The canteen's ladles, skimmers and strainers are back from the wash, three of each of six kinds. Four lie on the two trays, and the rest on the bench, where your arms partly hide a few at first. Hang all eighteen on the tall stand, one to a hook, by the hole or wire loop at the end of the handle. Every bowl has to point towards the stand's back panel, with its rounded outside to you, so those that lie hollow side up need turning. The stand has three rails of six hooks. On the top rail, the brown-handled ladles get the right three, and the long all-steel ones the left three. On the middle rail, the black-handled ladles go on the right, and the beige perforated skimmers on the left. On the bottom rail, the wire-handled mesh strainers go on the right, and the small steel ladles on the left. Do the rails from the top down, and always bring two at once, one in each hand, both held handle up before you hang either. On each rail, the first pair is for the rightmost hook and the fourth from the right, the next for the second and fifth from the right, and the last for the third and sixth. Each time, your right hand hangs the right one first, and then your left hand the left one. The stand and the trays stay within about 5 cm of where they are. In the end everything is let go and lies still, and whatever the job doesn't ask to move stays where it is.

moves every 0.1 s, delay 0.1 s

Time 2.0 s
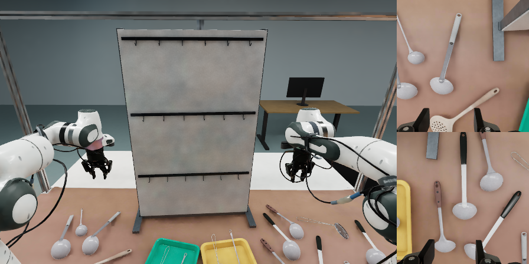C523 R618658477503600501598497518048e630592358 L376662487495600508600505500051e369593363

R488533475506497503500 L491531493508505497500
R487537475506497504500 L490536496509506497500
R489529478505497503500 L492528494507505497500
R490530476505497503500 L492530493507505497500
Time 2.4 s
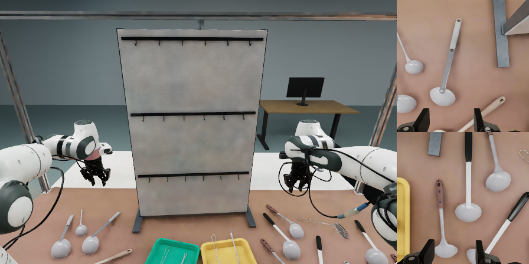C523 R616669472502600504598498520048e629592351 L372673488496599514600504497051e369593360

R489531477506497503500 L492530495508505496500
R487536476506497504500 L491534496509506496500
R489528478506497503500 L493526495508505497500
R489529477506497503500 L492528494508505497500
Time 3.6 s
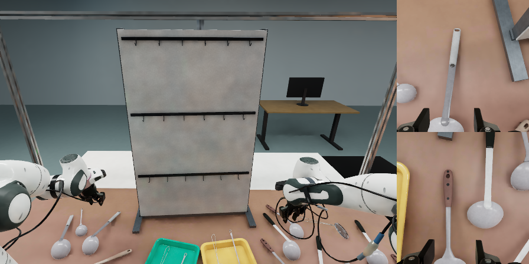C523 R609702459498599513596499526048e630593341 L364704490504595532599501486051e367593362

R490530484505498503500 L497536510505504498500
R488535484506498503500 L497539512506505498500
R490528487505498503500 L498532510505504499500
R490531489504498503500 L497535511504503500500
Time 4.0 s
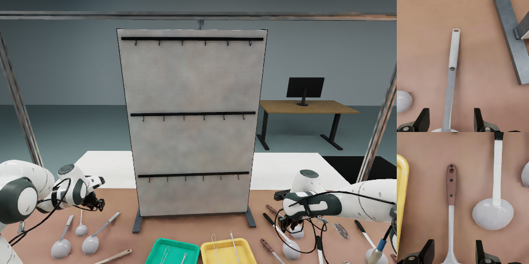C523 R607713455497599516596499528048e630593341 L362714492507593536598500483051e367594369

R491532493503498503500 L498534512504503500500
R490535496503498503500 L498534513504503499500
R491528498502498502500 L498526511503503500500
R491526501 L498522512502502501500
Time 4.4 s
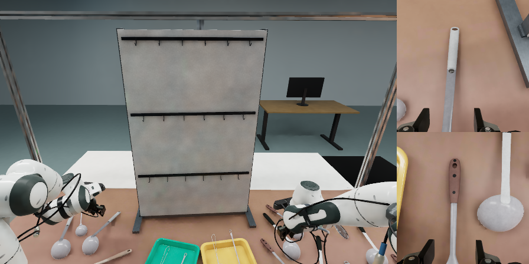C523 R606721452496598519596499529048e629593343 L362724493509592539598499480051e367596377

R492522503 L500516515
R492520504 L501514516
R493519504 L502513515503501500500
R493516503 L503512513
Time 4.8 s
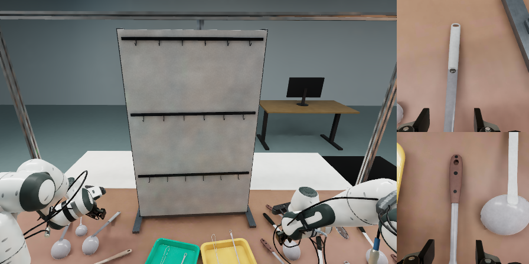C523 R605727453495598519595499530048e629592349 L361729495509592539598499480051e368598383

R494514503 L502511512
R494512503 L500509511
R495511503 L499508510
R495511503 L498507510
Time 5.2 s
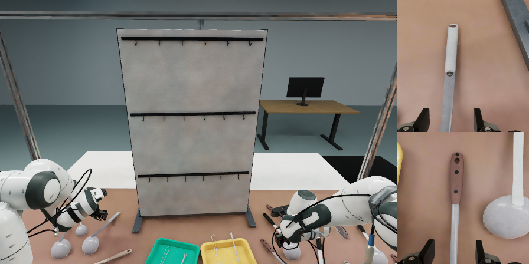C523 R604731453495598519595499530048e628592354 L362733497509591540598499480051e369599387

R495509503 L498506509
R496506502 L499504508
R496504502 L499501507
R497502502 L499500507
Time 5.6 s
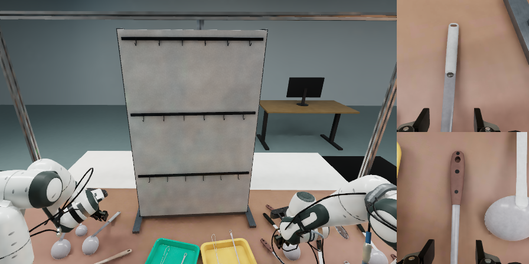C523 R604733453495598518595499530048e628592356 L362735497509591540598499480051e369600389

R497500503 L499499506
R497500503 L499499506
R497501502 L499499505
R498501501 L499500504
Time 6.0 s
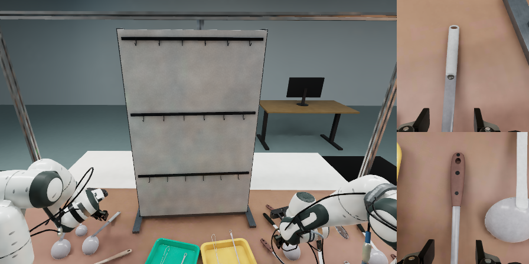C523 R604733454494598519595499530048e627592357 L362734498509591541598500479051e369600390

L499500502
hold
hold
hold
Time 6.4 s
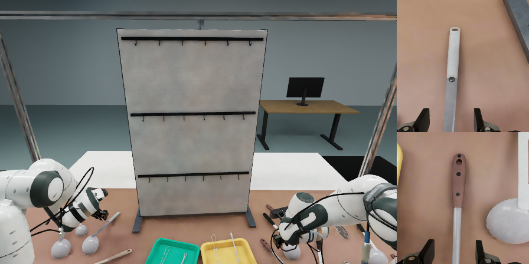C523 R603733454494598520595500530048e627592357 L362734499509591541598500479051e369600390

hold
R498514504 L500513505
R496528507 L499526512
R497530507 L499527512
R497538508 L498535517498501501500
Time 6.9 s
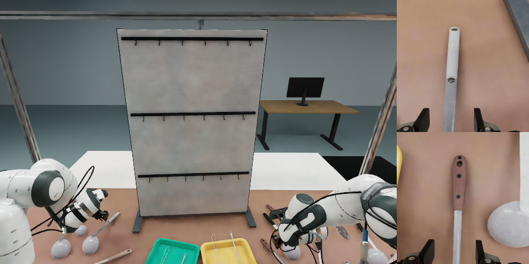C523 R602737455493598521595500530048e627593362 L362738500509591541598500479051e369602394

R496539510 L498535518
R495534513 L498531518
R495531513 L499527517
R496526513 L500522514
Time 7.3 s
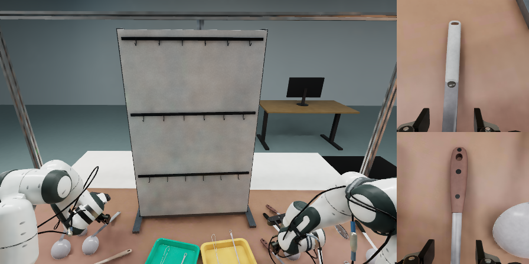C523 R601748456494598520595500530048e626596374 L362748504509591539598500479051e368608403

R498522512 L500517512
R499514510 L500510509
R499511509 L500508507
R498509507 L500506506
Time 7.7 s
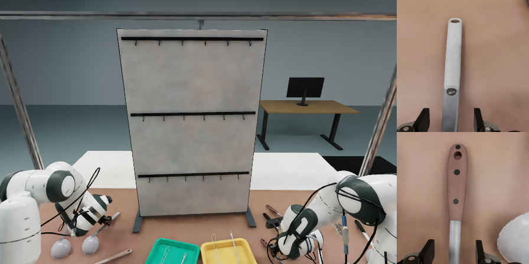C523 R601753458493598519595501530048e625598383 L362753507509592539598500479051e367611408

R498509507 L501506506
R498509506 L501507505
R498510506 L500508505
R498510506 L500508505
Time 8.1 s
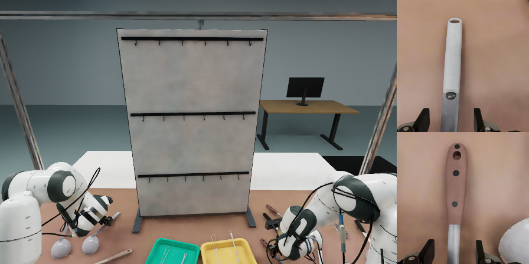C523 R601756458493598519595501530048e625600386 L362755508509591539598500479051e367613410

R498509506 L500506505
R499506505 L500504504
R499503505 L500501503
R499501504 L500500502
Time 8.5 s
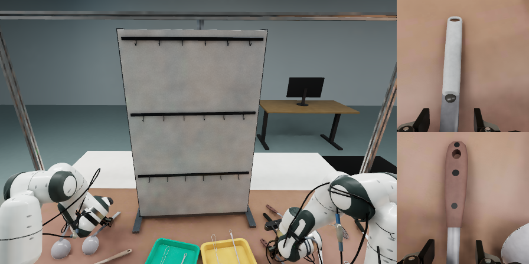C523 R601758459493598519595501530048e624601388 L362757508509592539598500479051e366614411

R499500504 L500499502
R499500504 L500498502
R500500503 L500499501
R500501502
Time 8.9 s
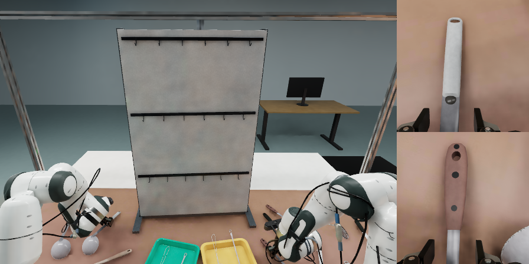C523 R600758460494598520595500530048e624601388 L362756509509591540598500479051e366615411

hold
hold
hold
hold
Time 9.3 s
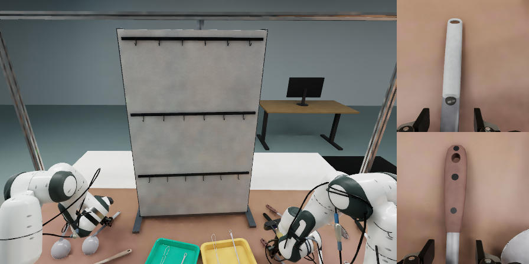C523 R600758460494598520595500530048e624601389 L362756509509591540598500479051e366615411

hold
hold
R500499499500500500460 L500500500500500500460
R500499499500500500460 L500500500500500500460
R500499499500500500460 L500500500500500500460
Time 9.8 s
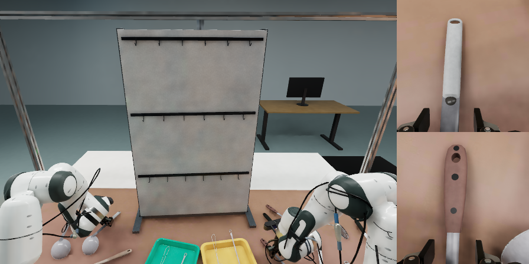C523 R600758460494598520595500530033e624601389 L362756509509591540598500479035e366615411

R500499499500500500467 L500500500500500500465
R500499499500500500483 L500500500500500500480
R500499499500500500487 L500500499500500500482
R500499499500500500487 L500500499500500500482
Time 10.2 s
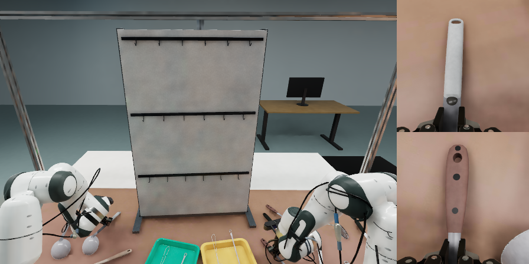C523 R600758460494598520595500530013e624601389 L362756509509591540598500479019e366615411

R500499499500500500487 L500500499500500500482
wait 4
R500487499 L500488499
R500476499 L500477499
R501464499 L500465499
R503454500 L502454499
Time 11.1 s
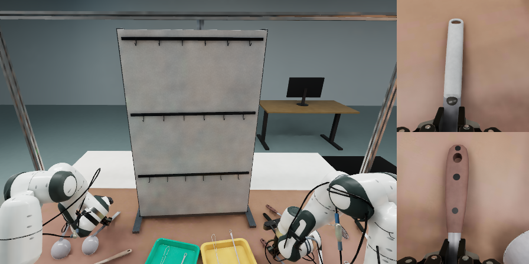C523 R599756460494598519595500530013e625600386 L361755510507591540598501479019e367613410

R505450500 L505448496
R505449498 L505446492
R505462495 L505459488498501498490
R505476494 L504472486497500498490
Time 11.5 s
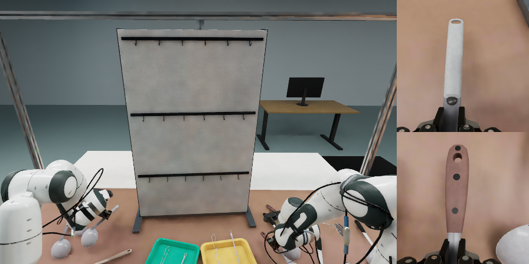C523 R599743461494598519596500529013e626596376 L361743513507590542598502479019e370609405

R505488493 L504484485497500498490
R505495494 L504491487497500499490
R504497495 L504493489497500499490
R504497497 L504492491
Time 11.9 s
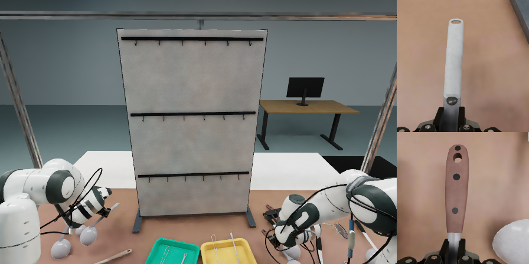C523 R600741460494598519596500529013e626595371 L361741511508591541598501479019e371607402

R503496498 L503491492
R503495499 L502491494
R501496499 L501493496
R500497499 L501497498
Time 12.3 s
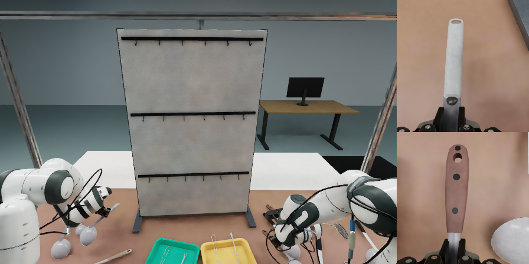C523 R600740460494598520595500530013e626594370 L362739509509591539598500479019e371606400

hold
L500503501
L500503502
L499503503
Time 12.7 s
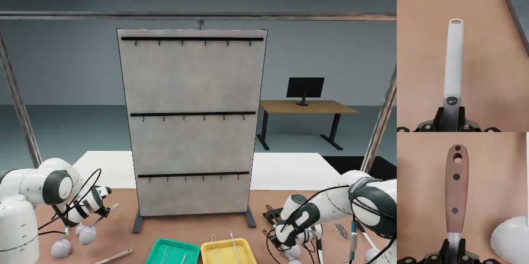C523 R600740459494598520595500530013e626594369 L362738508509592539598500479019e371605399

L499502503
L499502503
L499502503
L499502503
L499502503
L499502503
L499502503
L499502503
L499502503
L499502503
L499501503
L499501502
hold
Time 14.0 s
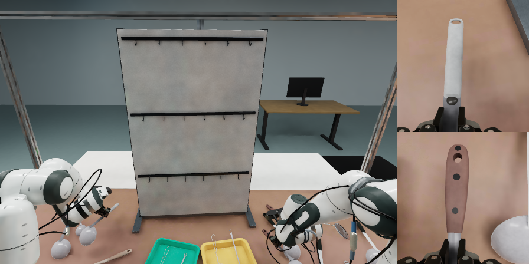C523 R600740459494598520595500530013e626594369 L362739509509592539598500479019e371605399

hold
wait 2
R499486501 L501483499501500500490
R499472502 L503468498502500500490
R496454503503501501490 L511449492505500499490
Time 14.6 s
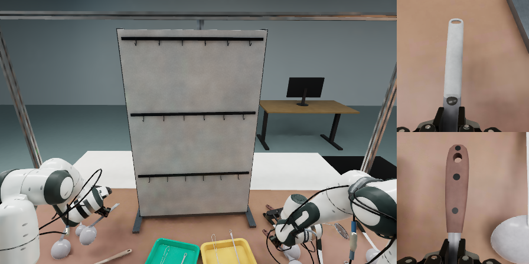C523 R600739460494598519596500529013e626594367 L362738510508591540598501478019e371604398

R494439503506500501490 L520433483507499498490
R491428501510500501490 L532425471510499497490
R494443497509499500490 L528443467507499497490
R493441497511500501490 L531445460508499497490
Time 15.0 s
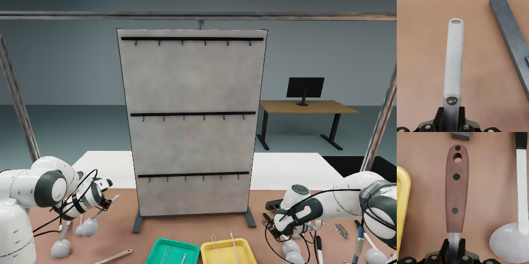C523 R597723463493597525596500528013e626593355 L368720510508588548598502479019e371600388

R492441496512501501490 L531445458509499498490
R490436497513502502490 L535439458512498498490
R489430497514503502490 L540433456514498497490
R493447495511502501490 L530449462510499497490
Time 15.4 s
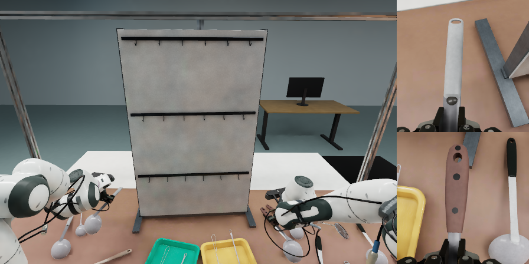C523 R594706465491593536596499528013e627593341 L377705504508582557598503481019e369595371

R492446495511502502490 L527449460510499498490
R491443497512503502490 L524447461511498499490
R489436500513503502490 L529440461513497499490
R487429501515503502490 L533434459514497499490
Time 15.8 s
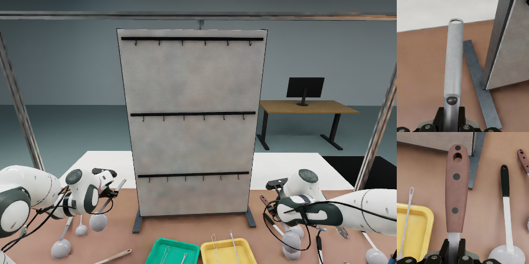C523 R591690466490588546597497526013e628596328 L387690497510575566598502483019e370593354

R486424502515503502490 L533431457514497500490
R487424502515503502490 L531430457515497500490
R489424503515503502490 L528431458515497501490
R490425504515504502490 L527433460514496501490
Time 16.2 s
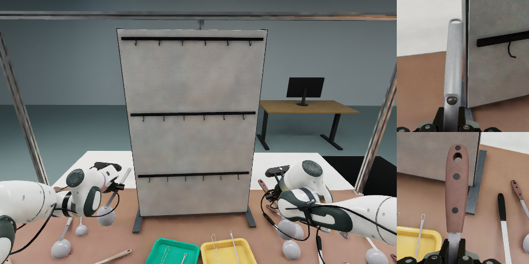C523 R585668468488580558597497524013e628600319 L401669489511563577599503484019e375596335

R491426505515504501490 L526434463514496500490
R492426506515504501490 L526434466514495500490
R493426507516505500490 L526434469514495500490
R494425508516505500490 L526433472514495500490
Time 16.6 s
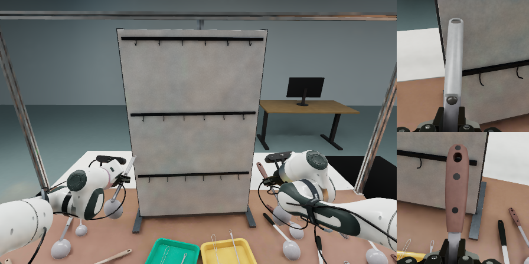C523 R580647469486571569597498522013e628603312 L412650481511551586599504485019e381603318

R494425508516505500490 L527431476514494500490
R494425509516505500490 L528428480514494500490
R494425510516505500490 L528428483514494499490
R493424510516505500490 L528427486514494499490
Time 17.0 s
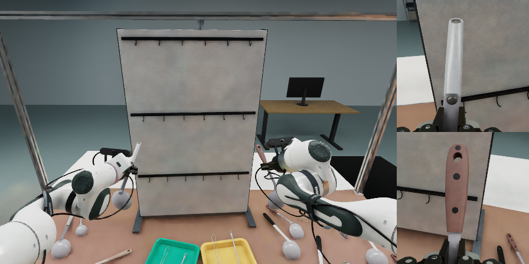C523 R575626471486560579598498520013e625604310 L424630476510537592599505488019e389611308

R493424511517505500490 L528428488514494499490
R492423511517505500490 L529428490515494499490
R492422512518505500490 L529427492515494499490
R492422512518505501490 L529427494515493499490
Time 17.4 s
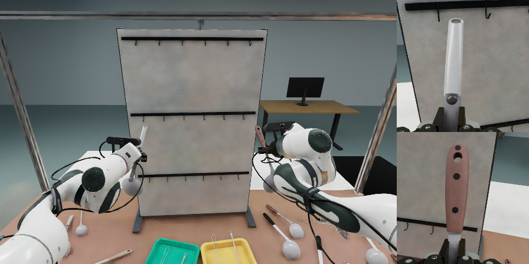C523 R571605473487548587598497517013e621605310 L436609474509522597599504490019e398617306

R491422513518505501490 L529427496515493499490
R491422514517505501490 L529426499515493499490
R490422515517505501490 L529426500515493499490
R488422517517504502490 L530426502516493499490
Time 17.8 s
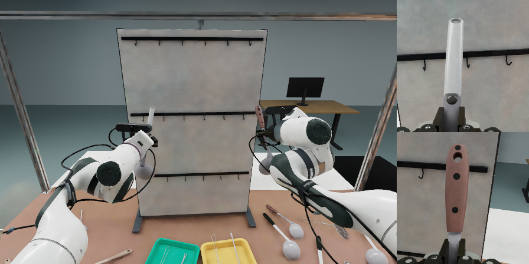C523 R568583473489534593599496513013e615605311 L448588474507507599600503493019e409621309

R487422519517504502490 L530426504516493499490
R486422520517503502490 L531427505516493499490
R486421521517503502490 L531427505516492499490
R486421523517502502490 L532427505516492499490
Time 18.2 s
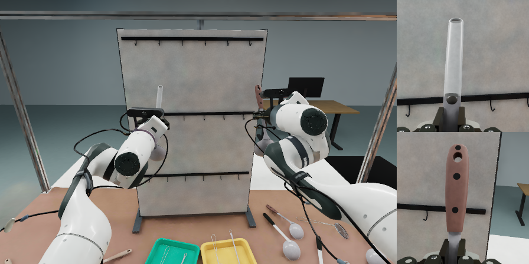C523 R563562475492520598600497509013e609605316 L460568477505492600600502495019e420624318

R486420524517502502490 L532426506516492499490
R486421529517502502490 L533427510516493499490
R486421533516502503490 L533428515517493499490
R488428541515502503490 L529434525515493499490
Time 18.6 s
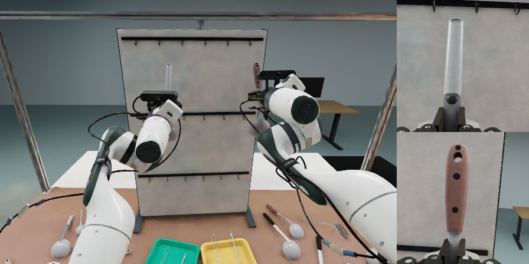C523 R558542479494506600600498506013e603603326 L471547480502477597600501498019e430626332

R490434547514501502490 L526440533514493499490
R494450545511500502490 L517457533510494499490
R498463539508499501490 L510471529507495499490
R501473530506499501490 L504483521504497499490
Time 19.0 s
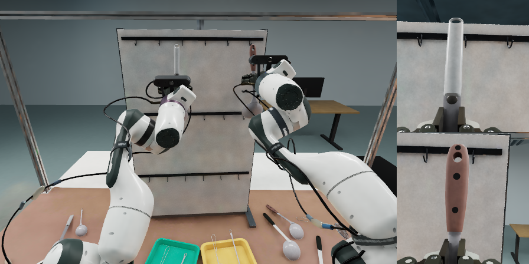C523 R555530491496497600600499504013e599600339 L478534490499466594600501502019e435627349

R501479522505499501490 L501489513502497499490
R501483517505499501490 L499492508
R501485514504499500490 L497492506
R502487514504499500490 L496493506
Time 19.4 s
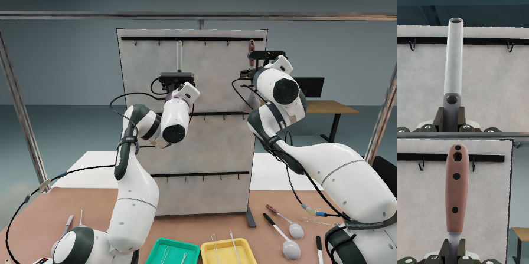C523 R555527495496496600600499504013e599599346 L480532495498464593600501503019e436628357

R503487514504499500490 L495493507501499498490
R504488514504500500490 L495493508
R504488512504500500490 L495493507
R504488510504500500490 L495493504
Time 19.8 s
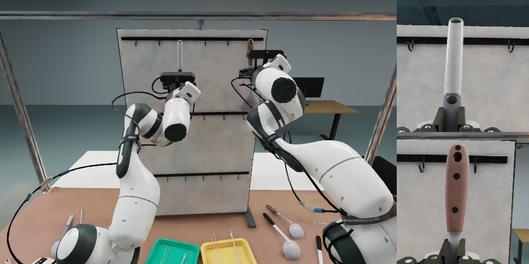C523 R554526498496495600600499504013e600599349 L480532497497464593600501503019e436628360

R505489507504500500490 L495494501
R505490505503500500490 L495494499
R505491505503500500490 L495495498
R505491505503500500490 L495495499
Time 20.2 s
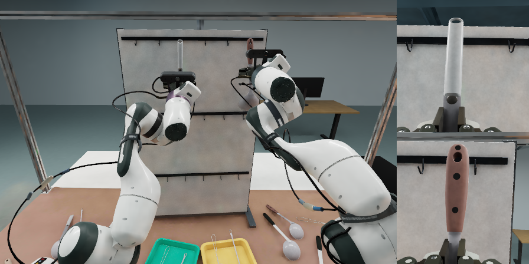C523 R554525498496495600600499504013e600599350 L480531498497463593600501503019e436628361

R505492505 L495496499
R503494504 L495497499
R501497502 L497498499
hold
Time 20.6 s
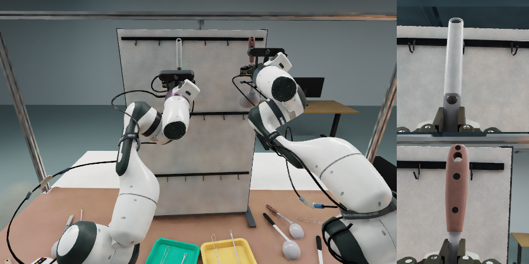C523 R556523500496493600600499504013e601598351 L479530498497464593600500503019e435627361

R498500499
R498501498
hold
hold
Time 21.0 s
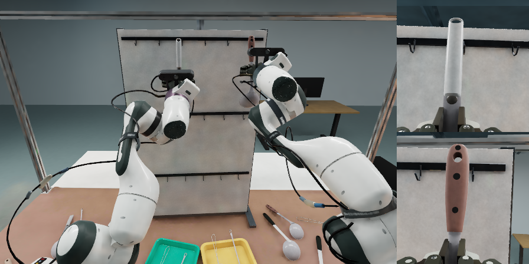C523 R555523500495492600600499505013e601598352 L479530498497464593600499503019e435627361

hold
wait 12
R501502500
R501502501
R500502501
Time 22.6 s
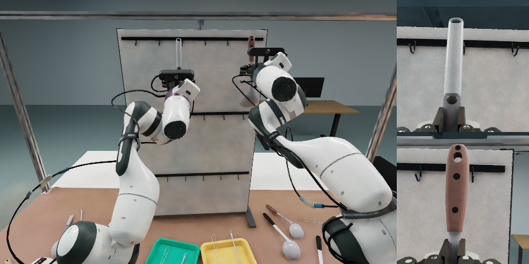C523 R555523500496492600600499504013e601598351 L479530497497464593600500504019e435627361

hold
hold
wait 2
R500499508 L499500508
R499498516 L499500515
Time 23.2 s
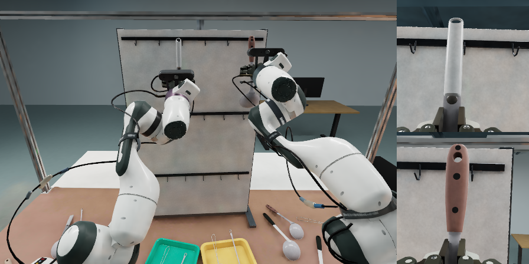C523 R555524500496492600600499504013e600598352 L479530498496464593600499504019e436627362

R499498516 L499499515
R500495519 L501498519500499500490
R500490518 L504497519
R500487518 L506496518
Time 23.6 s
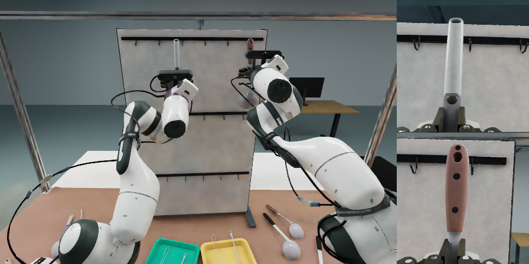C523 R555526505498493600600498502013e599599355 L476531502494464593600499506019e435627364

R501486513501497501490 L508496514
R502485511500496501490 L507495513
R503484508500496501490 L507495511
R502484508500496501490 L506495511
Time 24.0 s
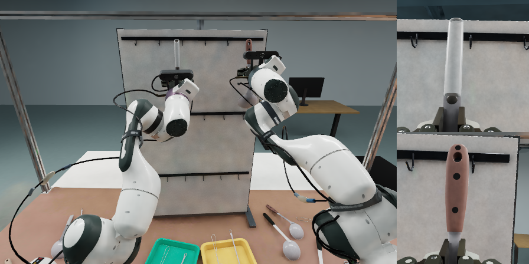C523 R554526509498493600600498502013e599599359 L477531505493464593600499507019e435628368

R503484509500497501490 L506494511
R503484509500497501490 L505494512
R503483506 L505494510
R504483502 L505493507
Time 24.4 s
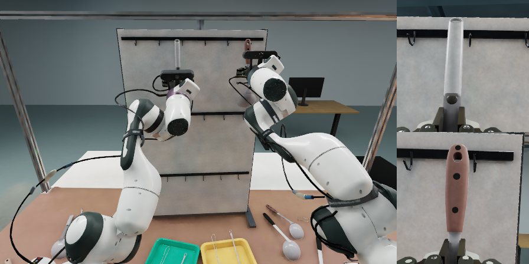C523 R554527512497493600600498503013e599600363 L477531508493463593600500507019e435628371

R505483498 L505493505
R505483496 L505493502
R504484496 L505493502
R504485496 L505493502
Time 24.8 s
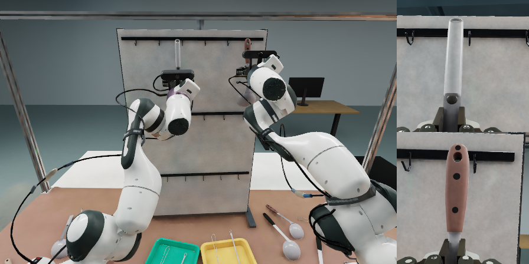C523 R554526513497492600600499503013e600600364 L477531508493463593600500508019e434628372

R505486497 L504494502
R504490498 L502494502
R503496500 L500495501
L499497500
